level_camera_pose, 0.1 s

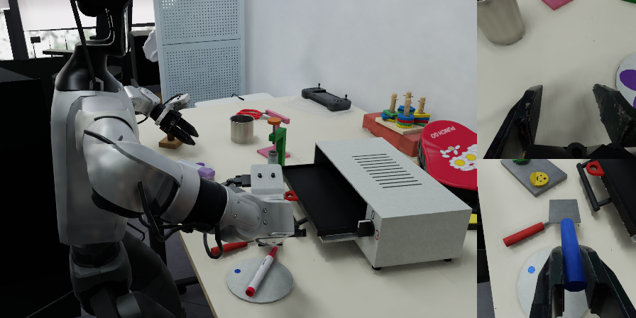R 48 416 621, 3 60 80, 100 -5 1, 15. L -127 465 1143, 80 60 -11, -13 0 -99, 50. Camera 510, 0 42 91, 100 0 0
R512604405503560580600495501015 L468616536580560489487500401050

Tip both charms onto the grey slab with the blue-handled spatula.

R514602399515554583599489490000 L460613540581558494492501400050
